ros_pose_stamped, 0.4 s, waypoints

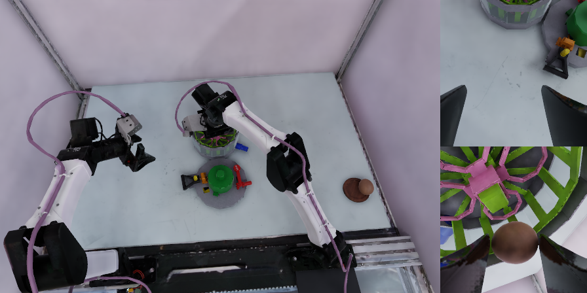R 476 -34 96, 38 7 -92, 89 23 39, 51. L 344 225 177, 48 -72 -50, -83 -55 -1, 83. Camera -91 5 923, 49 -2 -87, -7 -100 -1
right_pose: {position: {x: 0.4763, y: -0.0339, z: 0.0963}, orientation: {x: 0.602, y: 0.774, z: 0.150, w: 0.131}}
right_gripper: {position: 0.0513}
left_pose: {position: {x: 0.3436, y: 0.2252, z: 0.1772}, orientation: {x: 0.761, y: -0.411, z: 0.443, w: 0.236}}
left_gripper: {position: 0.0829}

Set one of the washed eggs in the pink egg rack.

right_pose: {position: {x: 0.4792, y: -0.0318, z: 0.0929}, orientation: {x: 0.601, y: 0.770, z: 0.168, w: 0.133}}
right_gripper: {position: 0.0455}
left_pose: {position: {x: 0.3436, y: 0.2251, z: 0.1771}, orientation: {x: 0.761, y: -0.411, z: 0.443, w: 0.236}}
left_gripper: {position: 0.0833}
